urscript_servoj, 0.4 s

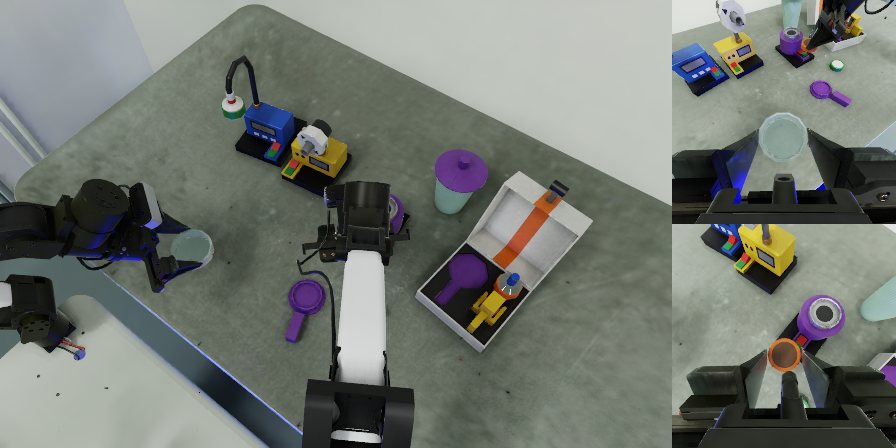R joints 32 112 86 -32 -6 -10, 413 -33 85, 37 35 -86, 68 -73 -1, 45. L joints -31 47 29 -26 -1 2, 232 169 110, 60 -35 -72, -51 -86 -1, 66. Camera 80 -241 821, 40 29 -87, 59 -81 0
servoj([0.5639, 1.9473, 1.4958, -0.5614, -0.0989, -0.1696]) # right
rq_move(124) # right
servoj([-0.5341, 0.8274, 0.5129, -0.4539, -0.0154, 0.0317]) # left
rq_move(64) # left

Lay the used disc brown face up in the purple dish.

servoj([0.6539, 1.7662, 1.1021, -0.3478, -0.1913, -0.3445]) # right
rq_move(157) # right
rq_move(94) # left
